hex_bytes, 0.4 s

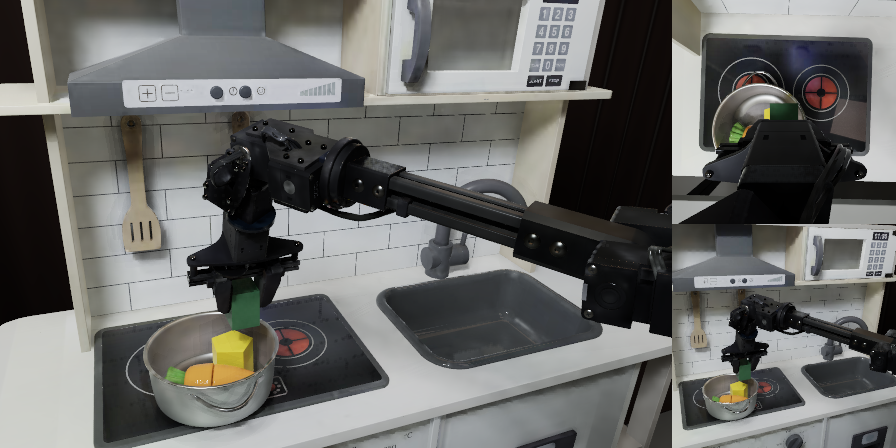R -75 252 442, -14 94 32, 92 0 40, 25. Camera 351, 2 38 93, 100 -4 0

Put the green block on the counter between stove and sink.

81E9B37CD7FD7FE7FAFFF
